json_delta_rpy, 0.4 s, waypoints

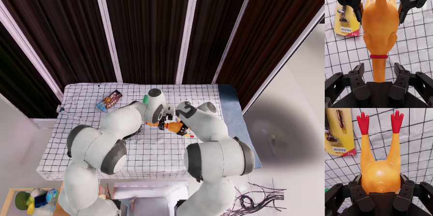R 480 -189 127, 8 43 -90, -98 22 1, 67. L 501 -86 145, -3 -17 -98, -99 17 0, 62. Camera -90 -43 1237, 55 -3 -84, -1 -100 3

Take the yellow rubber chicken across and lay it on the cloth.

{"right": {"position": {"x": -25.8, "y": -42.7, "z": -4.3}, "rotation": {"roll": -0.6, "pitch": 0.0, "yaw": -5.8}, "grip": 0.31}, "left": {"position": {"x": 48.3, "y": 85.6, "z": 59.1}, "rotation": {"roll": 1.5, "pitch": 3.8, "yaw": 8.5}}}
